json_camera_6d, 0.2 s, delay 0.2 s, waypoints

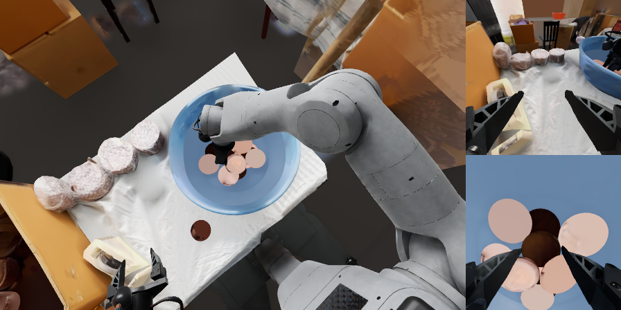R -32 -15 841, 0 29 96, 16 -94 29, 82. L -263 283 611, -32 -56 76, 91 -39 10, 82. Camera 831, 0 -26 -97
{"right": {"position": [-0.032, -0.015, 0.841], "rotation": [-0.987, -0.152, 0.050, 0.160, -0.944, 0.290], "gripper": 0.082}, "left": {"position": [-0.263, 0.283, 0.611], "rotation": [-0.242, -0.727, -0.642, 0.914, -0.392, 0.099], "gripper": 0.082}}

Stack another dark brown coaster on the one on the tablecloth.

{"right": {"position": [-0.032, -0.015, 0.841], "rotation": [-0.987, -0.150, 0.051, 0.158, -0.944, 0.291], "gripper": 0.058}, "left": {"position": [-0.263, 0.283, 0.611], "rotation": [-0.242, -0.727, -0.642, 0.914, -0.392, 0.099], "gripper": 0.082}}
